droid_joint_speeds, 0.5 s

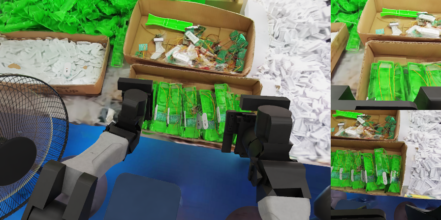R joints 0 72 71 -41 1 0, 335 -203 230, 74 -2 -67, -1 -100 1, 74. L joints -18 110 65 16 -13 -8, 502 74 80, 88 -4 -47, -4 -100 1, 37. Camera 49 -12 891, 47 1 -88, 5 -100 2

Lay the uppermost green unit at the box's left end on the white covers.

[0.00, 0.00, 0.00, 0.00, 0.00, 0.00, 0.00, -0.01, 0.00, 0.00, 0.01, -0.02, 0.00, 0.48]
